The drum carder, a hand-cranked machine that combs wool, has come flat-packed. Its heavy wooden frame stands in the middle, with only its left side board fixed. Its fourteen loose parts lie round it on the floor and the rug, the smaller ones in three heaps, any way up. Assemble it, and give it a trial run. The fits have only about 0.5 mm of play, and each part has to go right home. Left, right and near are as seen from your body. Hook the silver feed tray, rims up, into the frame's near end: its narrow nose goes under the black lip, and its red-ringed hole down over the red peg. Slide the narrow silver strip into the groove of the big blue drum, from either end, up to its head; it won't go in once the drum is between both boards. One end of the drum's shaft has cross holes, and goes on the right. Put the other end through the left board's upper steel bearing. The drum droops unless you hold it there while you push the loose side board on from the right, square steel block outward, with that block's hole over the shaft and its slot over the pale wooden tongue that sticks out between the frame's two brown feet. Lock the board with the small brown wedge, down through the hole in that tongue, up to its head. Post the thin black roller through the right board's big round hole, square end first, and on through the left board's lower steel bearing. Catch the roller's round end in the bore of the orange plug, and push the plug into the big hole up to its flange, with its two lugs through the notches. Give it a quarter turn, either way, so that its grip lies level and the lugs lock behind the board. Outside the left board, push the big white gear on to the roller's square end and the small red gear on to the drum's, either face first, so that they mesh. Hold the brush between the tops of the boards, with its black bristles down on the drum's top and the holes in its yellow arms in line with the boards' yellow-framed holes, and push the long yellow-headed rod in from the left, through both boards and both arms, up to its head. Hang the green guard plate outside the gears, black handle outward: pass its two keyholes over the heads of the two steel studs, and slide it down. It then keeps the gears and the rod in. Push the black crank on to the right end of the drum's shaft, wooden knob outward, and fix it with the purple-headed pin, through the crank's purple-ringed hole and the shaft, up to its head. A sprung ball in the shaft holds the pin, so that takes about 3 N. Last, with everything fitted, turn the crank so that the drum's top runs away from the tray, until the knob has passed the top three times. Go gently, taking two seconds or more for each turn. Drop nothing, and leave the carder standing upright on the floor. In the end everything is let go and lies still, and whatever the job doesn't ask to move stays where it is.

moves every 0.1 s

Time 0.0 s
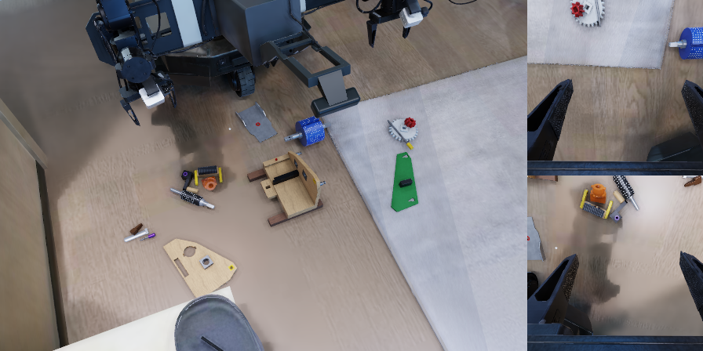C559 R436696415516596479414503449093 L586693477512596474406502465093

R503500495501500501467 L501502496500496502460
R505500489501500501467 L502504493500493504460
R507504479501499504479 L501508488502487508460
R509507474502498505500 L499512485503483511469
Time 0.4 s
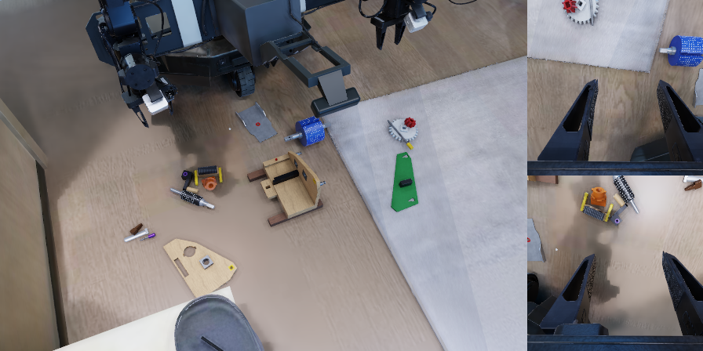C559 R438697411514597481414502448060 L586695473507597475412494453043

R504515469503497509500 L499517484505480513481
R501520466504497510500 L497520486507480514492
R495528468505499511500 L491521487507482515500
R491532469505500511500 L490522488507483513500
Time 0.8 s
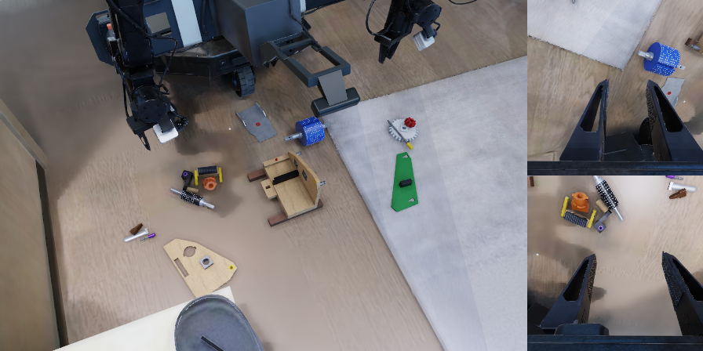C559 R439705399502599486416495445060 L584702468495598483431484429030

R484535471506504511500 L488527489508482512500
R480537470505508510500 L484531488509480513500
R480539470504510506500 L480535488510480513500
R481541470504511503500 L479537488510481511500
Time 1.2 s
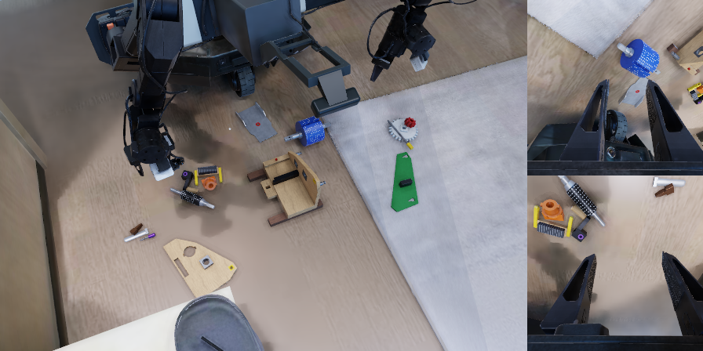C559 R433719388492599494412490453060 L578714462482598490458483411030

R480543469503509501500 L477538489509481510500
R482545468502507498500 L476539490508480508500
R481547470502505496500 L475540492507479507500
R479548472502503496500 L475540494507478507500
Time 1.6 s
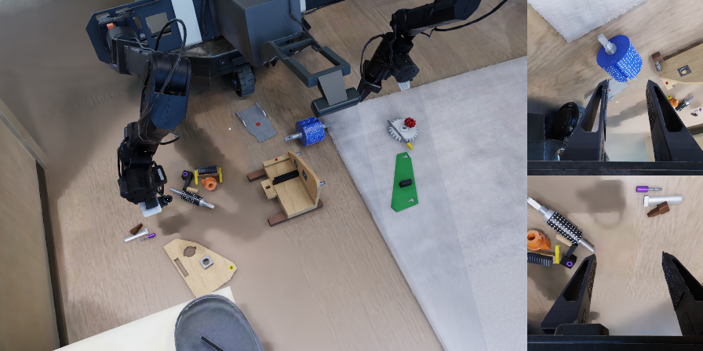C559 R427737377496600498408496460060 L569728458473596492489489401030

R475545478501502496500 L476541499508477506500
R472542482501501496500 L476541501508476505500
R471534490 L475538507508478505500
R473527494500501500500 L475535510508480506500
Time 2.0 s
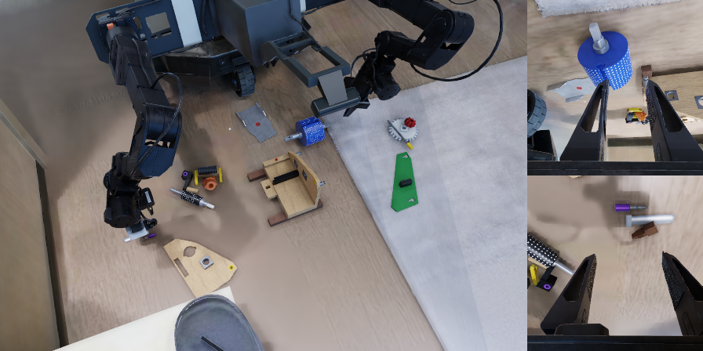C559 R418752372501600500407501462060 L560743458469595492523499403030

R479517497 L477528513508484505500
R484512497500501500500 L480522512507487504500
R491505498 L484514510505491503500
R496502498 L488510508504494502500
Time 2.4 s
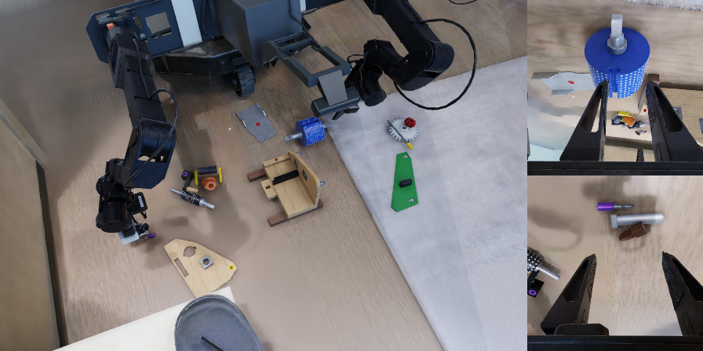C559 R413756371501600501407501463060 L553751461465593494539508408030

R498500498 L493505504502497501500
R498499498 L497502502
R498499498
R498499498
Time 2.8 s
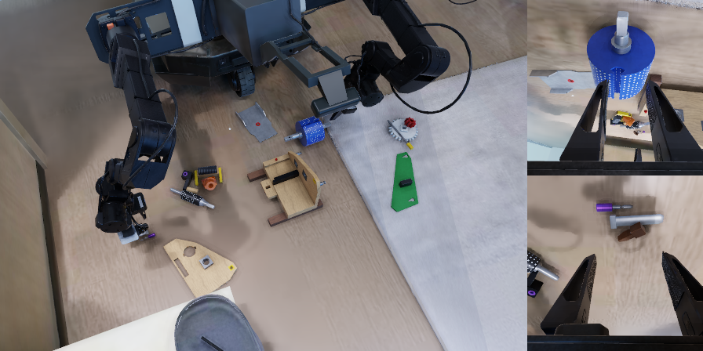C559 R413756371501600500407501463060 L552752462464593494540509409030

hold
hold
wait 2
R500502500500494501467
R499503500500489502467
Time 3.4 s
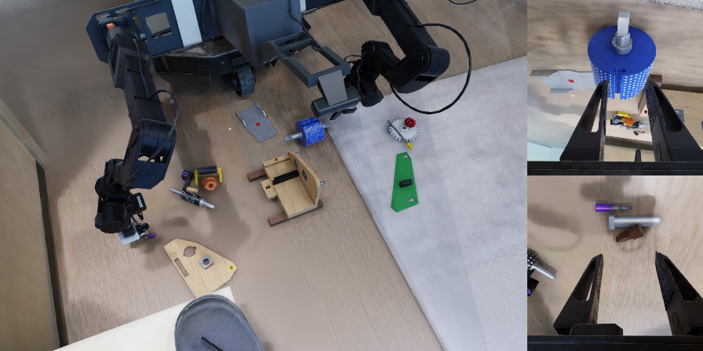C559 R412756371500600500409500458039 L552752462464593494541509409030

R498505500500481502480
R497507500500474502500
R495509500500468503500
R495509499500464504500
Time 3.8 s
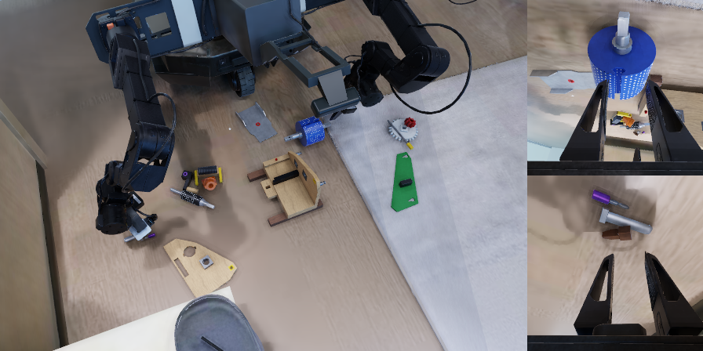C559 R410758370497600499434497425028 L552752462464593494541509409030

R495509499500463504500
R496509499500463504500
R496510500501464504500
R496510500502463504500
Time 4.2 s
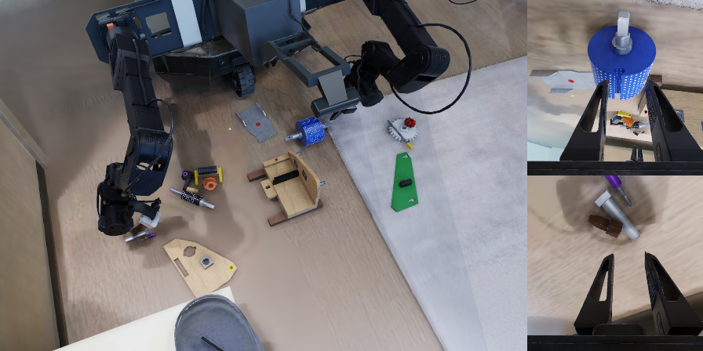C559 R408761370493600497484495401028 L552752462464593494541509409030

R496509500502465504500
R496508499501467504500
R497507500501473504500
R498506500502478503500
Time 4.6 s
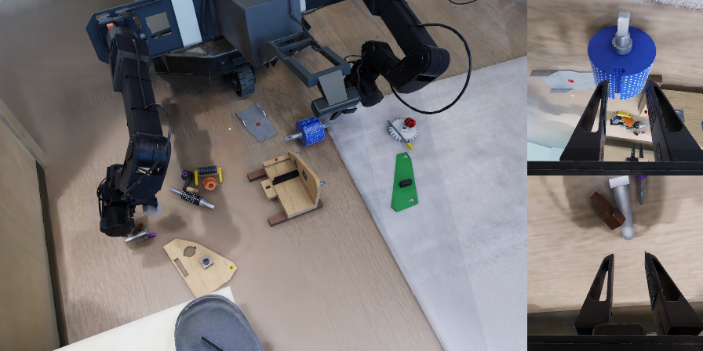C559 R406764369489599494528498404028 L552752462464593494541509409030

R499505501502485502500
R499504500500490502500
R500502501500495501500
hold
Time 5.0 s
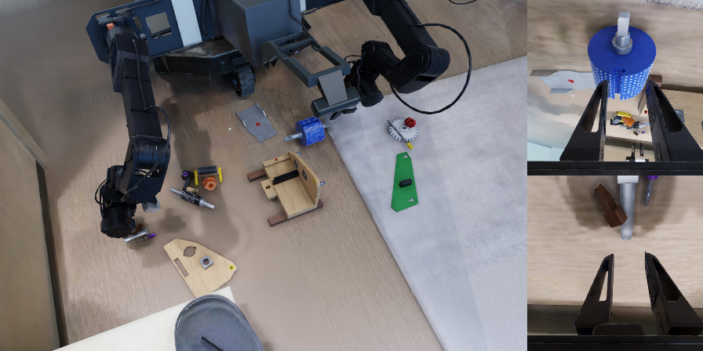C559 R406765369488599493540499408028 L552752462464593494541509409030

hold
hold
R501506501499499502500
R501512502498499503500
R500517503498499502500
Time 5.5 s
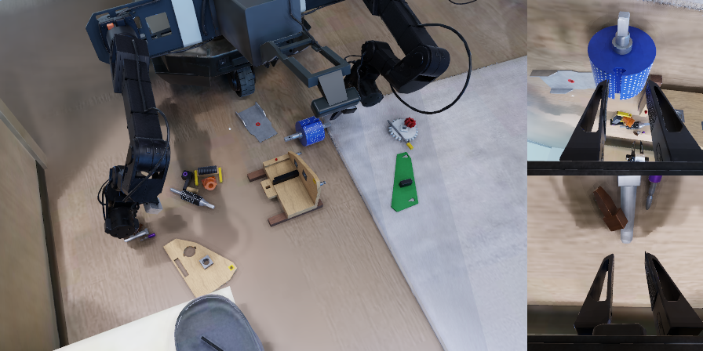C559 R406768369486599491542498409028 L552752462464593494541509409030

R499519502498499502500
R498519499
R499519499
R498515499
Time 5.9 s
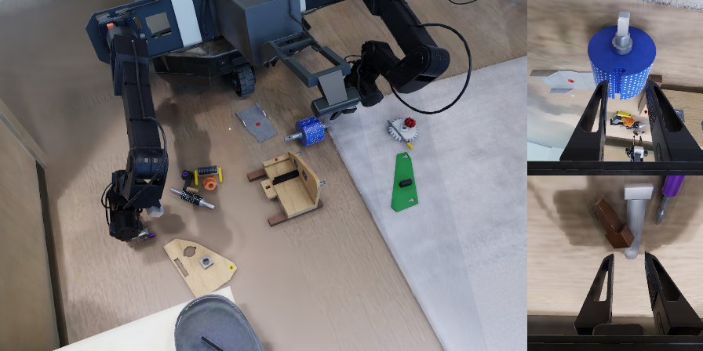C559 R405774370484598490543498410028 L552752462464593494541509409030

R499512499
R500506498
R500503499
hold
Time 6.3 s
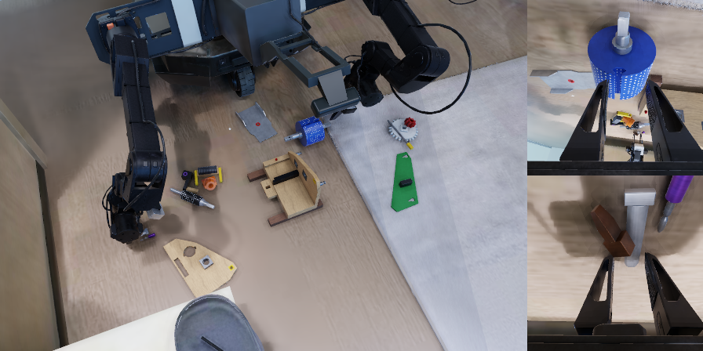C559 R405777369484598490543497410028 L552752462464593494541509409030

hold
R500502500
R500503499
R500504499
R500504499
R499504500
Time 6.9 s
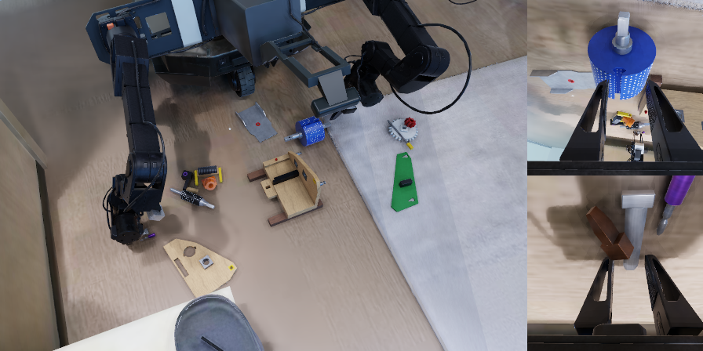C559 R405778369484598489543497410028 L552752462464593494541509409030

R499504500
R500500500
hold
R500499500
R500498500
hold
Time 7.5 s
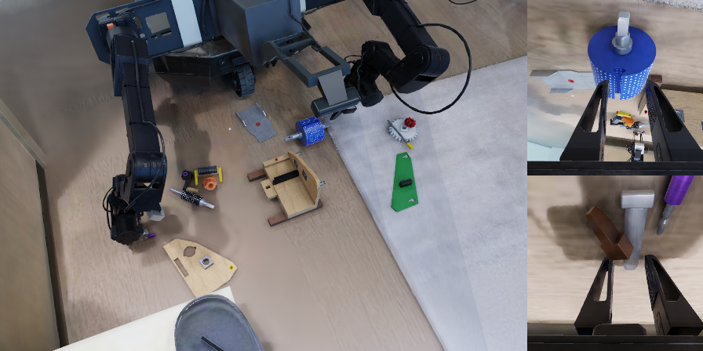C559 R405778369484598490543497410028 L552752462464593494541509409030

R500499500500500500478
R500499500500500500478
R500499500500500500489
R500499500500500500494
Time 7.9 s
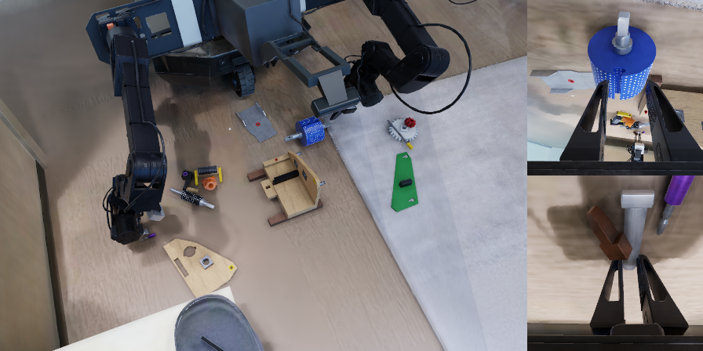C559 R405778369484598490542497410012 L552752462464593494541509409030

R500500500500500500494
R500500500500500500494
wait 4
R497496496
R495492491
R495483491
R498478494
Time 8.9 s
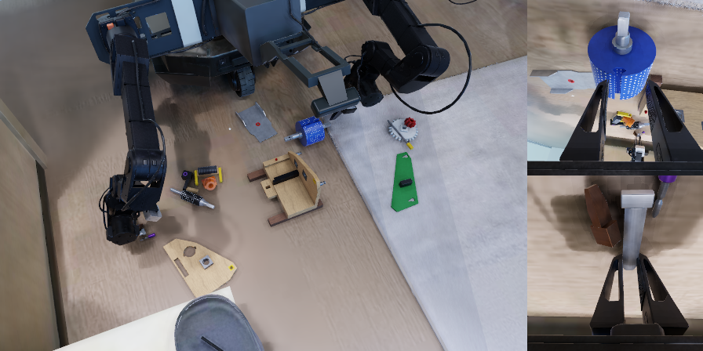C559 R403774367484598490542498409012 L552752462464593494541509409030

R499476506500503500490
R497477516502507501490
R501482534504517499490
R507487547504524496490
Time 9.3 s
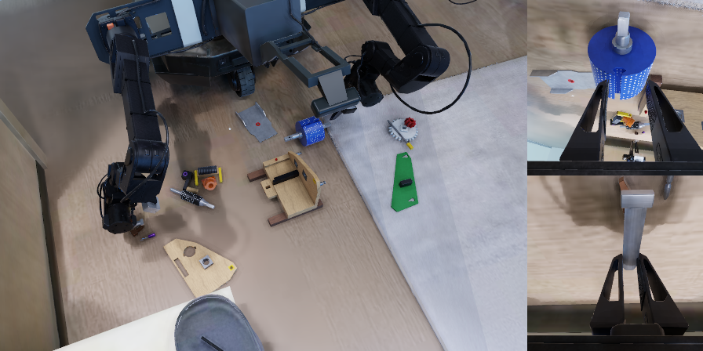C559 R403766375484598494526499404012 L552752462464593494541509409030

R511492557505529493490
R515494560505531492490
R504507553503530497490
R494518548502528503490
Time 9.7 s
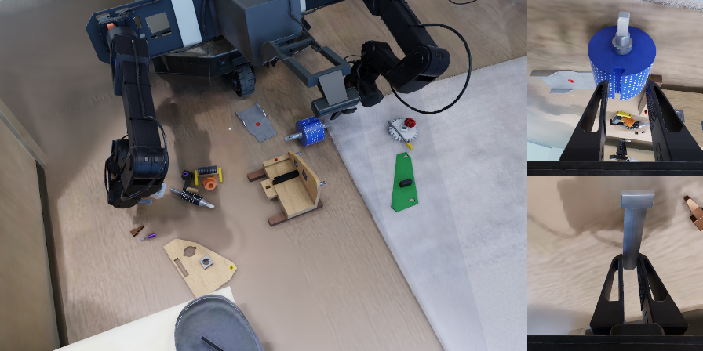C559 R407766394490599502484500401012 L552752462464593494541509409030

R486524538500521506490
R486523530500515507490
R490515523500510505490
R495508518500508503490
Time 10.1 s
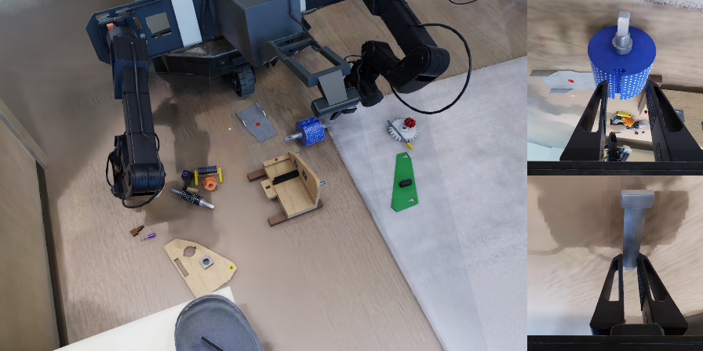C559 R402773404483598504464498407012 L552752462464593494541509409030

R498503509500504502490
R499501505
R500501502
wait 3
R500505502
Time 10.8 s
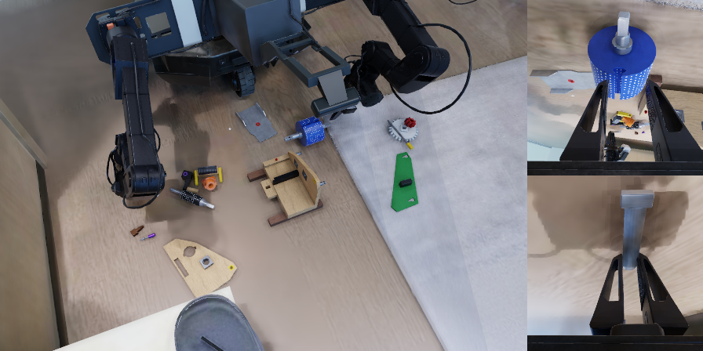C559 R402773406482598504462497408013 L552752462464593494541509409030

R500509501501501500490
R500510501
R500509498
R500507499
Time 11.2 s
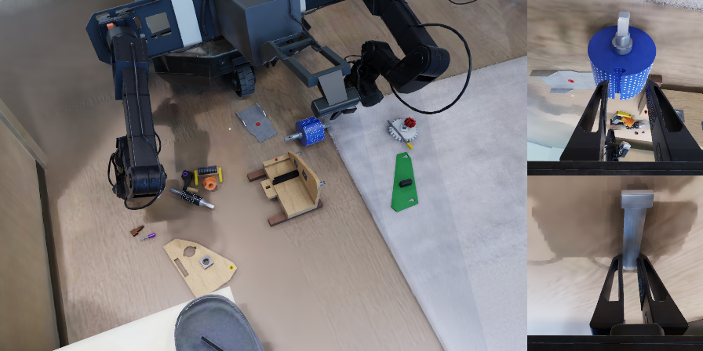C559 R402776406482598506461498408013 L552752462464593494541509409030

R500506499
R500504499
R500502499
hold
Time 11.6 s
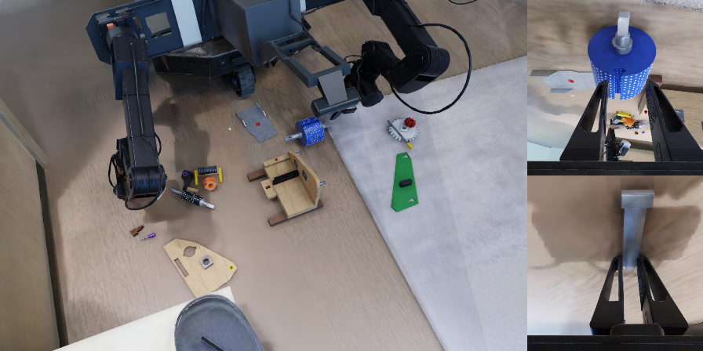C559 R402777406482598506461498408013 L552752462464593494541509409030

hold
R500501500500500500520
R500501500500500500520
R500501499500500500516
hold
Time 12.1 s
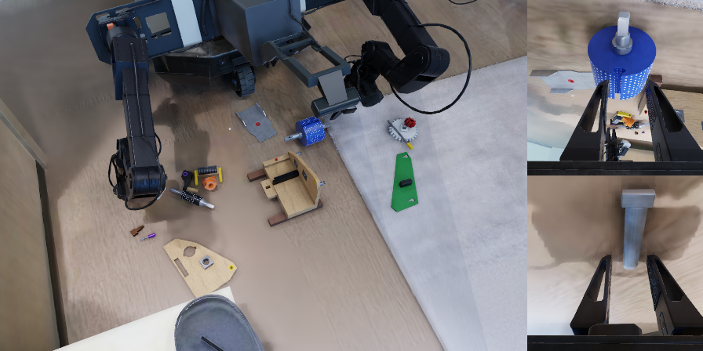C559 R402777406482598506461498408032 L552752462464593494541509409030

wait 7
R502493498
R503485497
R505476497
R507472496
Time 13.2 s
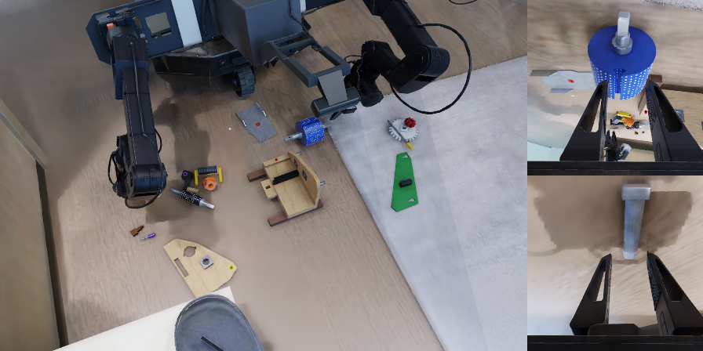C559 R403772406481598506461498408032 L552752462464593494541509409030

R517477491500499499500
R528483486
R532490484500499498500
R530493485501501497500
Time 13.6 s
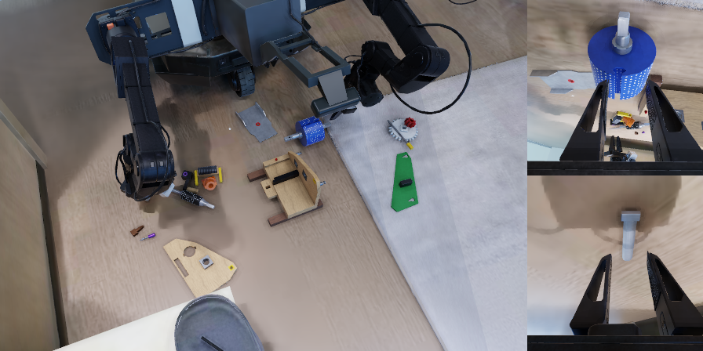C559 R412766402482598508461500408032 L552752462464593494541509409030

R521495489
R516495489
R508497495
R504499497
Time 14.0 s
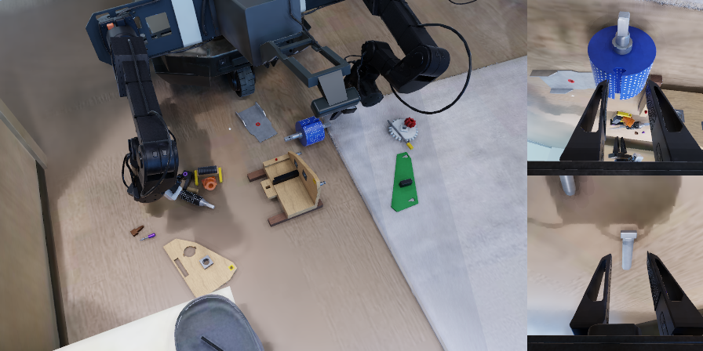C559 R417765400484598508460501408032 L552752462464593494541509409030

hold
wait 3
R499508500
R497516501
R496522503
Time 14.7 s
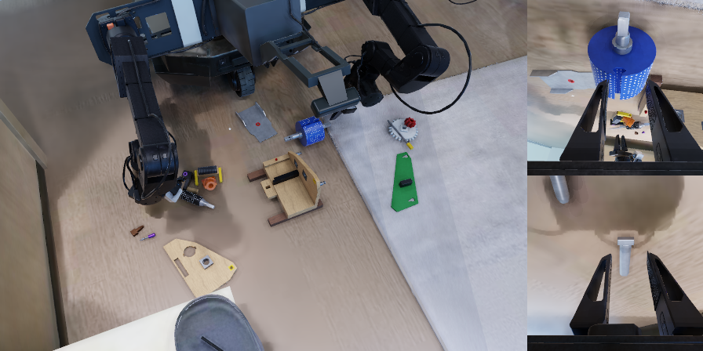C559 R416769399484598508460501408032 L552752462464593494541509409030

R495524504
R497520502
R497516502
R498509502
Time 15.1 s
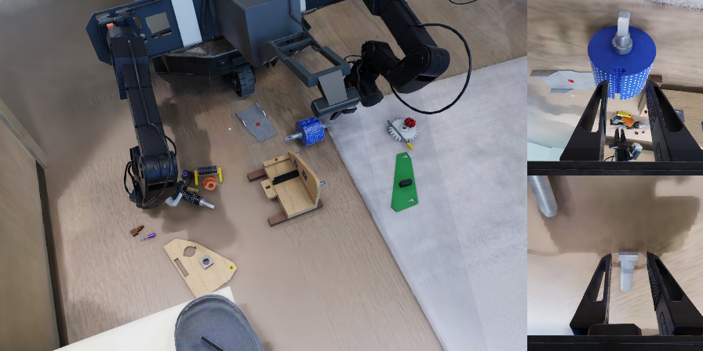C559 R415775400484598508460501408032 L552752462464593494541509409030

R499504501
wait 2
R499502500
R499503501
R499504502
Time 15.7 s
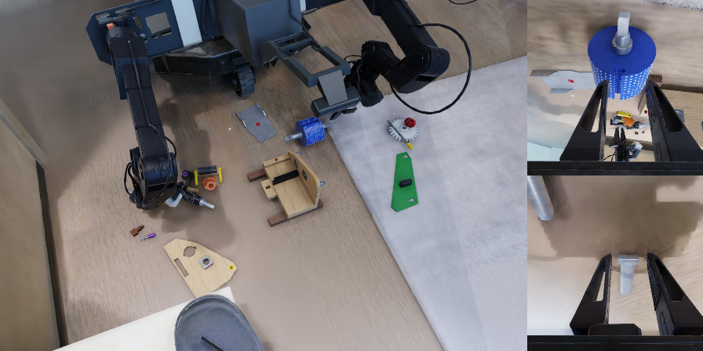C559 R415777400484598508460501408032 L552752462464593494541509409030

R499504502
R499504501
R499504501
R499504501
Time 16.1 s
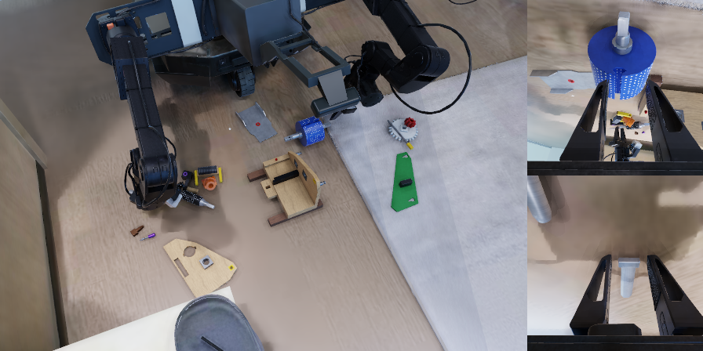C559 R415777400484598508460501408032 L552752462464593494541509409030

R500500500
hold
R500499500
hold
R500500500500500500476
R500500501500500500476
R500500501500500500487
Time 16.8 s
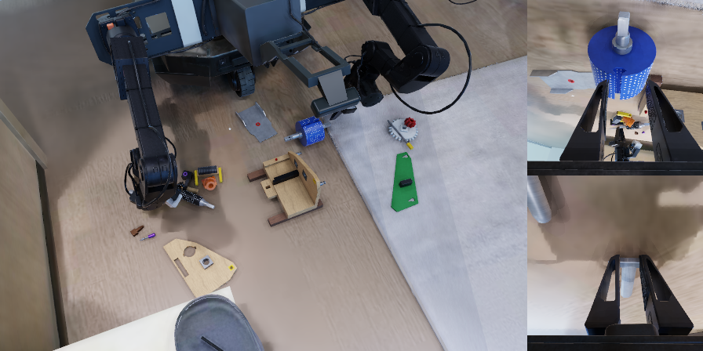C559 R415777400484598508460501408017 L552752462464593494541509409030

R500500500500500500491
R500500499500500500491
R500500500500500500491
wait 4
R500491500 L499506501
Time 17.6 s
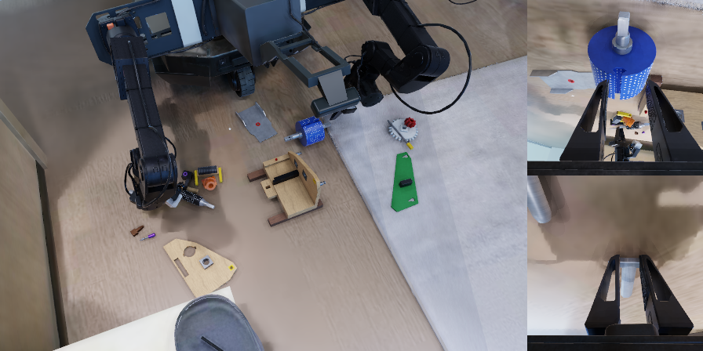C559 R415777401484598508460501408017 L552752462464593494541510409030

R500482500 L499512502500501499500
R508472504500504499490 L497517502
R516467506500509498490 L497519501
R533468515501518497490 L496519500
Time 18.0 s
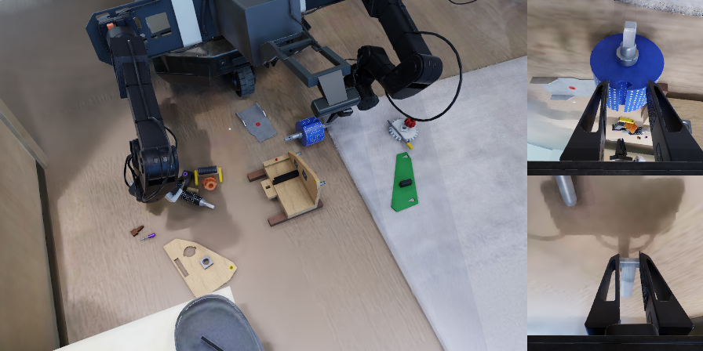C559 R419768402485598509450501413017 L550757463465593495540510409030

R546472522502524496490 L495519500500501500500
R552474526502527495490 L495516499
R551475526501528495490 L496514498
R551477524501529495490 L498508499
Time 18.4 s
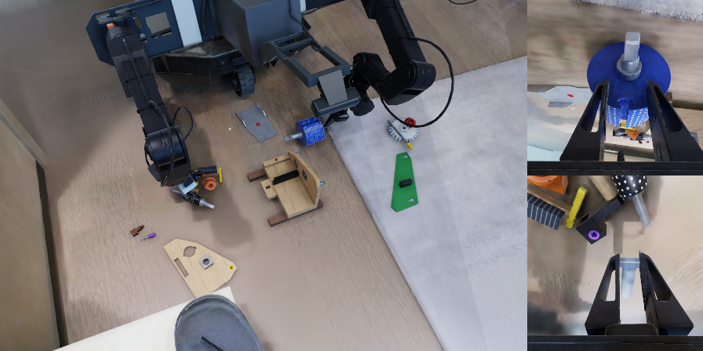C559 R438758411495599514420504441017 L549762463465593495539510409030

R550479523501530495490 L500504499
R549482520500531496490
R549484519501531496490
R550489518501532495490
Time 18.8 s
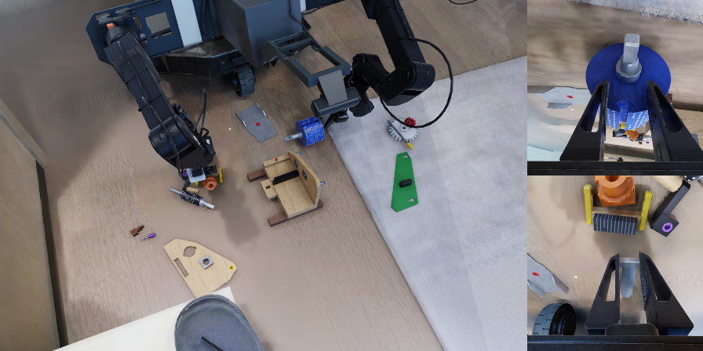C559 R456752419505599514402507484017 L548763463465593495539510409030

R550493516500533496490
R551499517501532497490
R552503519502532497490
R554509522503532498490
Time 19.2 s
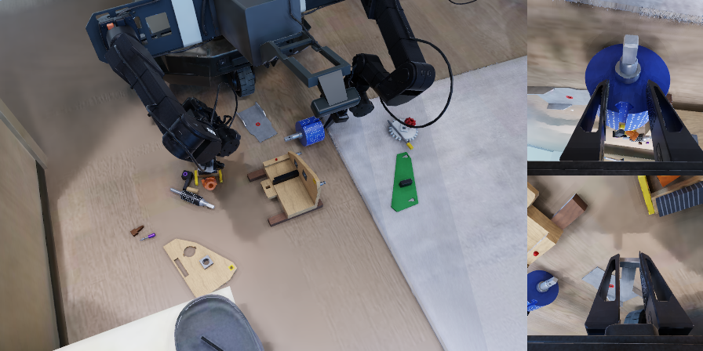C559 R475751424513599510406509533017 L549763463465593495539510409030

R554512525503531499490
R553515529504529500490
R552516531504529500490
R549515533504527501490
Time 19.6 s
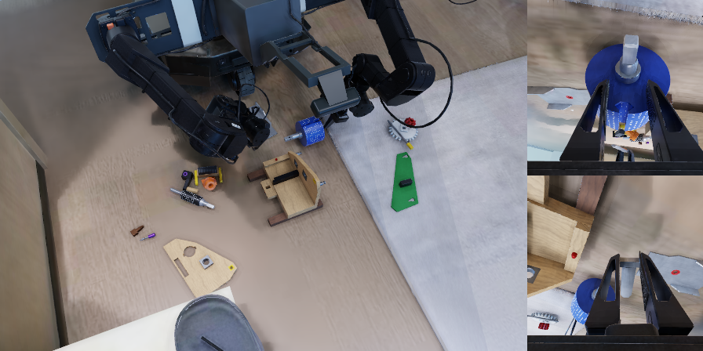C559 R494757435515598509430505571017 L549763463465593495539510409030

R546512534504525501490
R539505530503521500490
R532499525503518499490
R522495517502513499490
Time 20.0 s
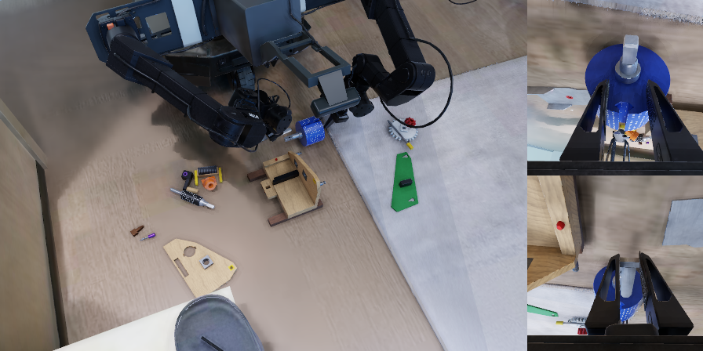C559 R508758445517598508454501589017 L549763463465593495539510409030

R515494512502508499490
R507496506501504500490
R502499502
hold
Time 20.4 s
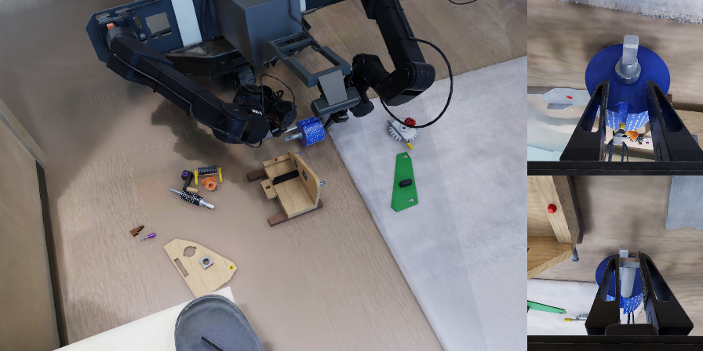C559 R510757447518598508459500591017 L549763463465593495539510409030

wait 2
R503505500499500501490
R505510499497500501490
R507507501
R507503503
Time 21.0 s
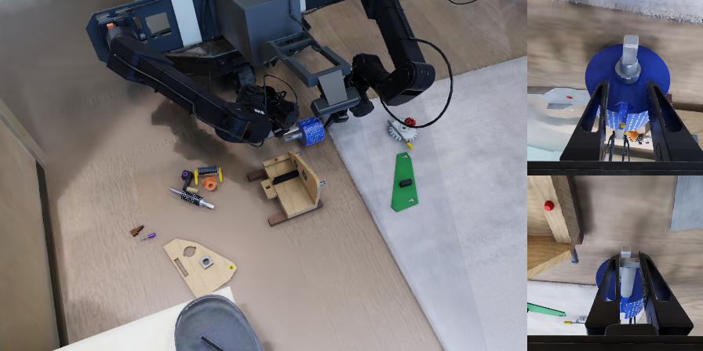C559 R512759447517598506460501591017 L549763463465593495539510409030

R505500502
R503499501
hold
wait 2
R502500501
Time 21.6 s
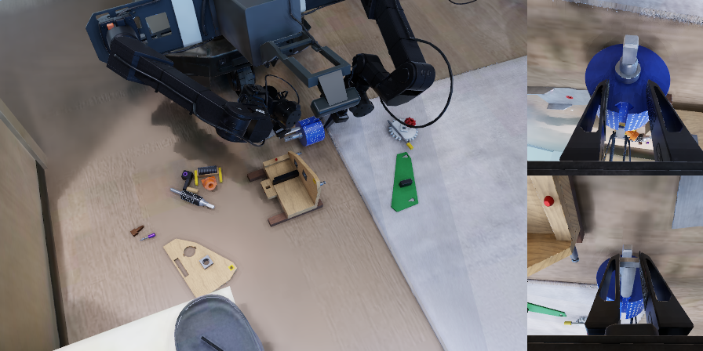C559 R513759447517598506460502591017 L549763463465593495539510409029

R503500501
R503500502
R503500501
R504500502500499500490
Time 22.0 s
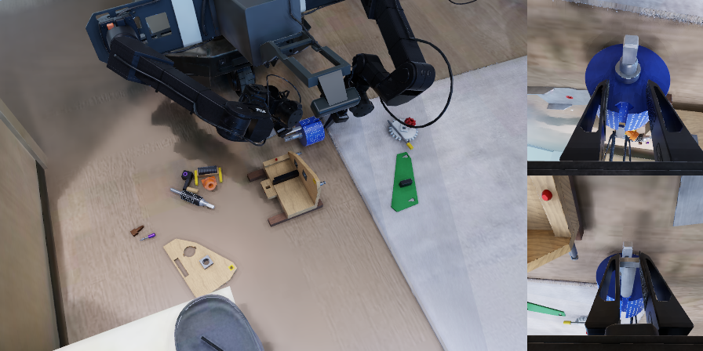C559 R514759448517598506459502591017 L549763463465593495539510409029

R504500501
R504500502
R503500502
R503500502
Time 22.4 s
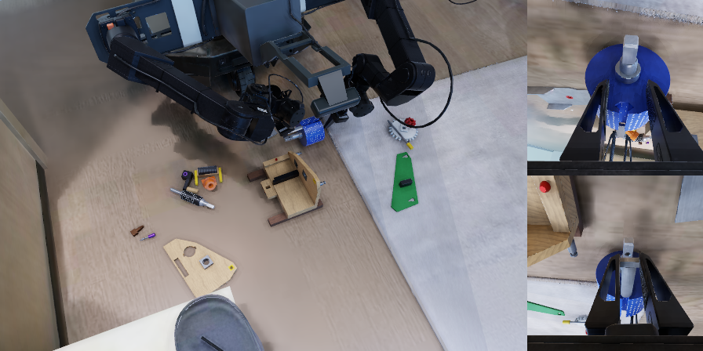C559 R516759448517598506459502591017 L549763463465593495539510409029

R503500502
R504500502
R504500502
R504500502
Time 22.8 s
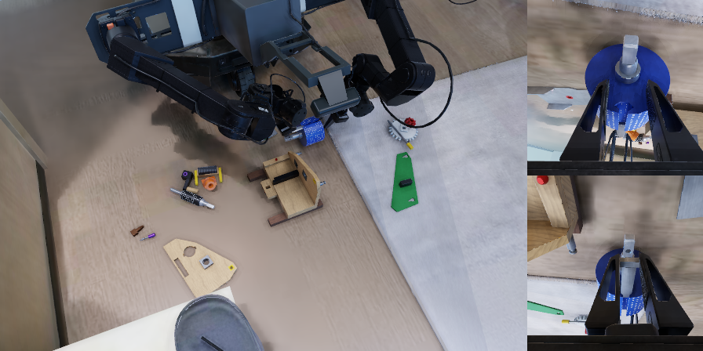C559 R517759449517598506459502591017 L549763463465593495539510409029

R503500502
R502500502
R501500502
hold
